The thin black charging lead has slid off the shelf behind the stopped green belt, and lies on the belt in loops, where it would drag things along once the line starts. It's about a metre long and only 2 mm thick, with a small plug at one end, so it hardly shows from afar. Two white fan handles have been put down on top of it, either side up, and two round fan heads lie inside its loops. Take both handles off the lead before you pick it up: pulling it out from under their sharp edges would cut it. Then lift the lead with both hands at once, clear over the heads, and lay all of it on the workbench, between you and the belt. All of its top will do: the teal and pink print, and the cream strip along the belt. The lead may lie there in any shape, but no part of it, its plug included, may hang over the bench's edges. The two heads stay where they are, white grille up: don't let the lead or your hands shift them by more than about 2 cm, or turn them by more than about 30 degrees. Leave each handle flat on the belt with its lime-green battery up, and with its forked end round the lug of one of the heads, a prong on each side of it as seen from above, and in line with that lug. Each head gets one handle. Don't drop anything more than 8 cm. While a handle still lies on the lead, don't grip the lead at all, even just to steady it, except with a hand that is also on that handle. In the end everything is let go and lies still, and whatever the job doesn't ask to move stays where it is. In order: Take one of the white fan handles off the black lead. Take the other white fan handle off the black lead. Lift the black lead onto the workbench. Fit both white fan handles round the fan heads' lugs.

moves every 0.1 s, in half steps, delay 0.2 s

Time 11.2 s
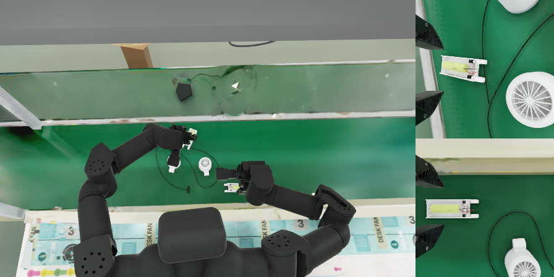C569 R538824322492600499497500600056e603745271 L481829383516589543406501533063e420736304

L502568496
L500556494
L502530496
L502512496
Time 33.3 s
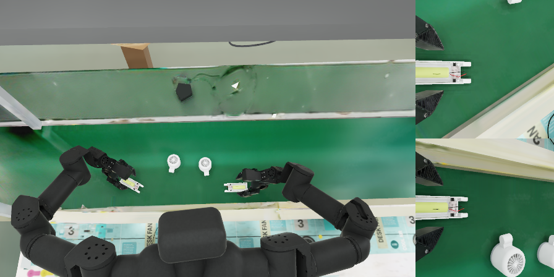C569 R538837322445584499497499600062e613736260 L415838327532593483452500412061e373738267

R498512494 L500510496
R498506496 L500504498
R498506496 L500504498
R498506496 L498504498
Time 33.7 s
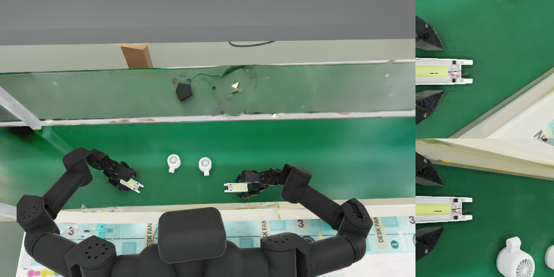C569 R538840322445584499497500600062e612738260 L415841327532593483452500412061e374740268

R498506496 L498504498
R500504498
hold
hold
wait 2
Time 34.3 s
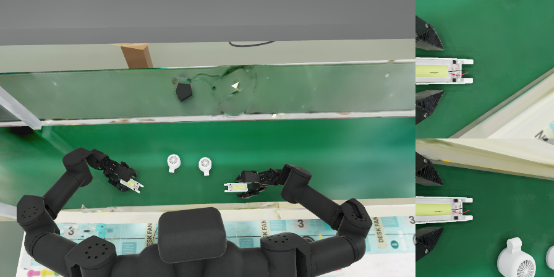C569 R538841322445584499497500600062e612738260 L415841327532593482452500412061e374740268

R500500500500500500460 L500500500500498500460
R500500500500500500460 L500500500500498500460
R500500500500500500460 L500498498500500500460
R500500500500500500464 L500498500500500500464
R500500500500500500464 L500498500500500500464
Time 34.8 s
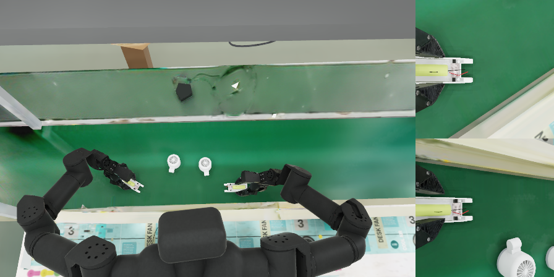C569 R538841322445584499497500600037e612738260 L416842327532593483453500412037e374740268

R500500500500500500464 L500498500500500500464
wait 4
R500474500 L500474500
R500448500 L500448500
R494414504500510496490 L508422506508488500490
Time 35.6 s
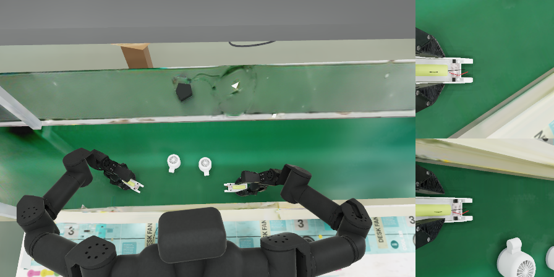C569 R537840321445584498497501600037e613736260 L415840326532593482453499412037e372738266

R486398507500522492490 L516408503512476501490
R466430506502534492490 L528436497516464499490
R460472502502546490490 L538470492520456497490
R452492492500548492490 L539494482516454495490
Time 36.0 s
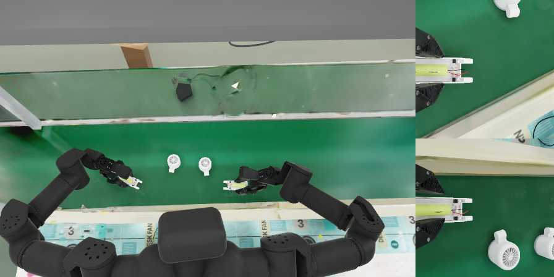C569 R535825322450586506515502599037e615732259 L418825328533594496470507405037e366731258

R443492491500548496490 L541498484514452493490
R446494493502550498490e464580496 L541502484512452491490
R446496495504550500490e453598484 L543500486510452490490
R443498491504550506490 L545502488506450490490
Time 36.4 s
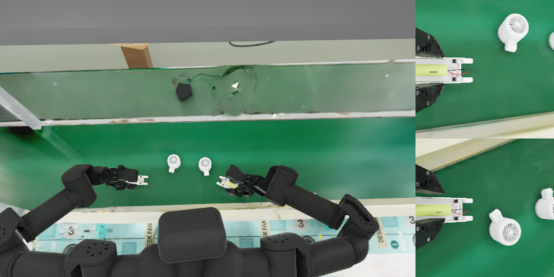C569 R527825322462589525552499586037e610740259 L426824326535592520507518402037e363726251

R448500493504552506490 L548500490503450488490
R451504490504552508490 L556500493499450486490
R449506490507552512490 L556502495495450488490e522564509
R457538488507542512490e438566429 L558502499491450488490e537584514
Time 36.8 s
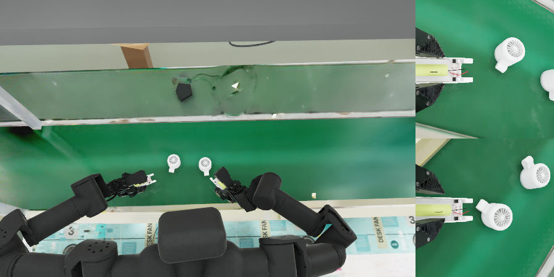C569 R517825322473586542580497559037e600758253 L434824324531588535547518413037e364731250

R461568484505532512490e442554427 L560502499485448489490
R481574483498518506490 L556506505482448493490
R491562484496504502490 L559506511480448495490
R502530498 L549540510482458497490
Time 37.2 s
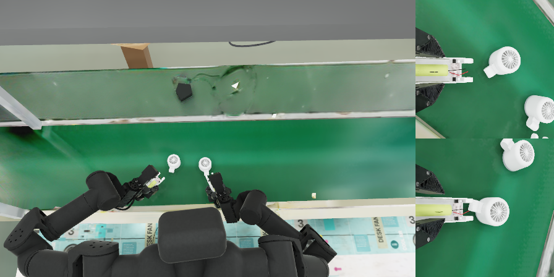C569 R510835320478583552592500538037e590769242 L446825323522590536577507436037e373747254

R500510496 L538572508486466497490
L518574497490482498490
L508560492496496500490
L498532498
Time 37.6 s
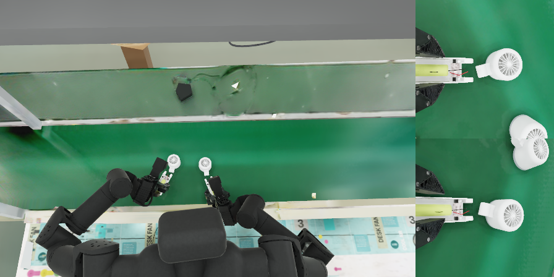C569 R510839320479583552593500538037e589770241 L454836324516594531589500455037e384760257

L504512496
hold
hold
hold
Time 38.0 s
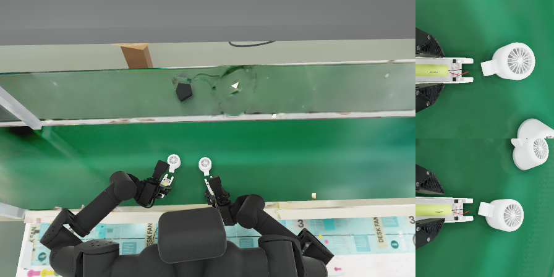C569 R510839320479583552593500538037e588770241 L454840324515594531590500456037e386762257

hold
R498506504 L498504508498500500490
R496512508 L497508514
R499510512 L499504516
R499502514 L503502514
R497500512 L504500510
R496500510 L504500508
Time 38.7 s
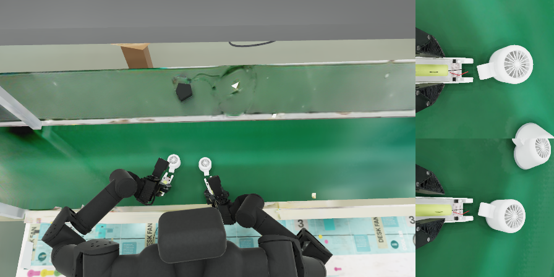C569 R510841321479583552593500538037e588771241 L454841327515594531590500456037e387762259

R494498504 L506500502
R492498502 L510500500
R486500499500508500490 L514500495498492502490
R482500497500516500490 L518500493498486500490
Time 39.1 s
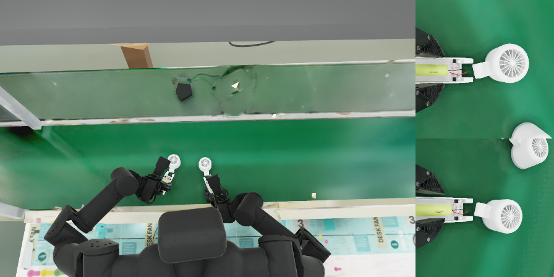C569 R509841322479583552593500538037e585772242 L455841328515594531590500456037e389763259

R478502493500520500490 L522502493500480498490
R478502493500524500490 L518502495500476500490
R476502499498528502490 L524502497498472498490
R474502505498532502490 L524502505498468498490
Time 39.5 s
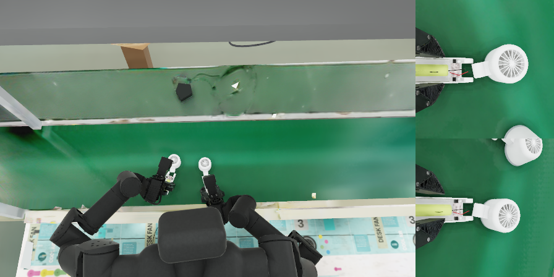C569 R505841322489582555598499521037e576776239 L459840327509594533596501471037e394767258

R484502505500520500490 L516502503498482498490
R492502498 L506502498
R504502500
hold
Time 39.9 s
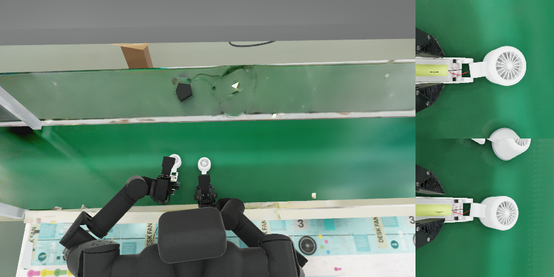C569 R502841323494582556599500510037e569779237 L462841328506594533598500482037e398771256

hold
R502502506 L496502504
R503502512 L496504510502500500490
R507502516500496502490 L493502514502502500490
R513502515500494502490 L489502515502506500490
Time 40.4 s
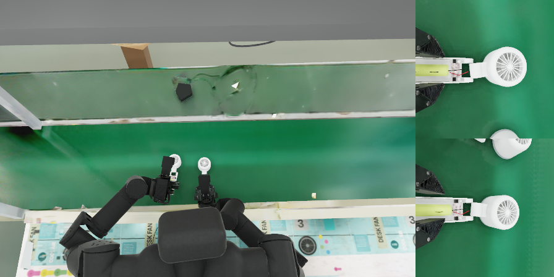C569 R502841324495583556600500510037e569779237 L461841328507594533598499482037e397770257

R519502511 L489502513
R514504507502496496490 L490502508
R508502504500496498518 L498500504500502502517
R508502502500498498518 L498500502500502502517
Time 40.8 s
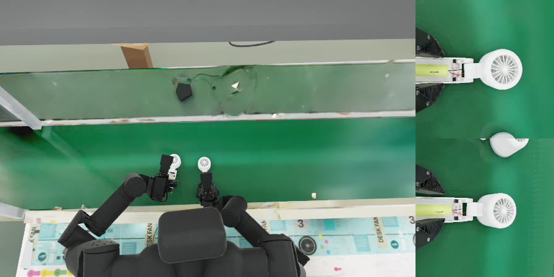C569 R503841326492582556599501513037e571779239 L460841330508594534598499479037e397769258

R506502502500500498515 L498500502500500500515
R504502502500500498506 L500500500500500500507
R504500502
hold
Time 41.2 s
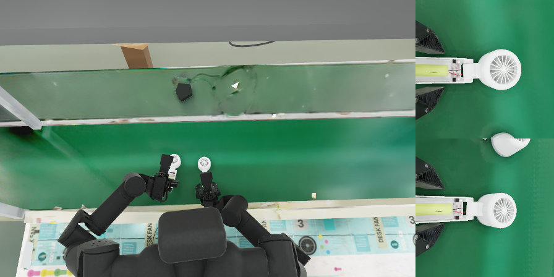C569 R504841326492583556599500514053e571779239 L460841330508594534598500479053e396769258

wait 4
R500476502 L500474500
R500454502 L500448500
R504424506 L492414506
R508406504 L484396505
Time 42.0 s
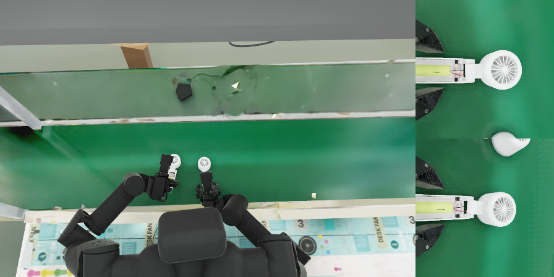C569 R504837326493583555599499514053e572778240 L460837330507594533598500479053e395768258

R540418508 L444416509
R571438511 L410444506
R602462507e557474469 L390460503
R606472505e560470463 L396466497
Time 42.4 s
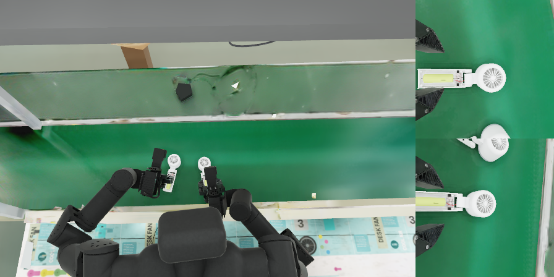C569 R514821326491583556599500515053e578775239 L446820330508594533598500479053e385760258

R604478501 L412472496e439438475
R606478501 L430478497e455448480
R586482500 L466488500
R570486501 L490496498
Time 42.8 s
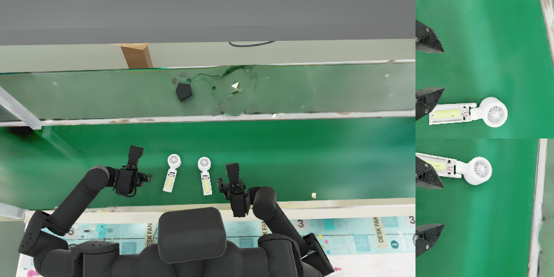C569 R532816327491583556599501515053e589770235 L431815330508594534598500479053e375751254

R534494498 L502500496
R514498497
R498502496
hold
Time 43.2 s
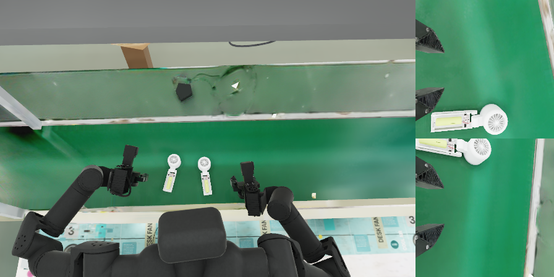C569 R541814327493583556599500514053e596764233 L429814330507594534598500479053e373749253

hold
hold
hold
hold
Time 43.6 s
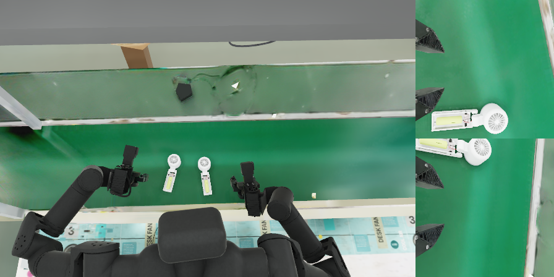C569 R541814327492583556599500514053e596764232 L429814330507594534598500479053e373749253

hold
hold
hold
hold
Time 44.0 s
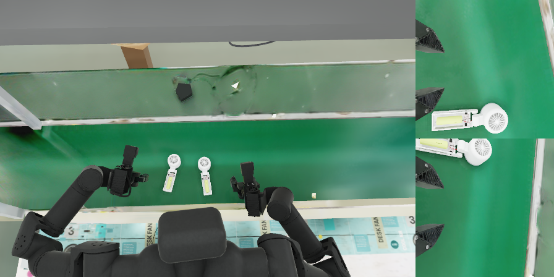C569 R541814327492583556599500514053e596764232 L429814330507594534598500479053e373749253

hold
hold
hold
hold
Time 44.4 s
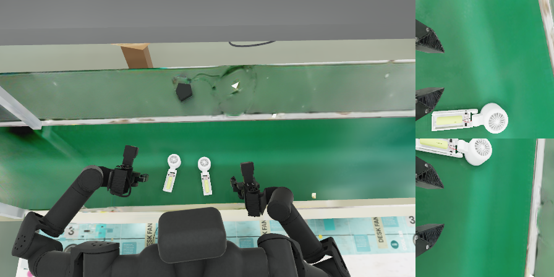C569 R541814327492583556599500514053e596764232 L429814330507594534598500479053e373749253

done
